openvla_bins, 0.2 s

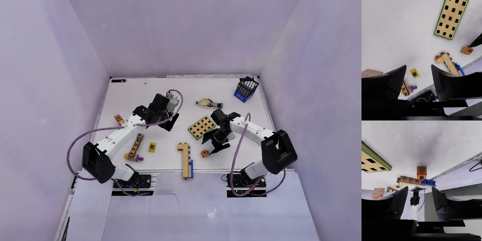R 152 151 927, -27 62 74, 48 75 -45, 70. L -77 15 905, 33 2 94, 82 49 -30, 70. Camera 953, -2 -51 -86

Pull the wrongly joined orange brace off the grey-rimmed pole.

128 128 128 128 128 128 218 128 128 128 128 128 128 218
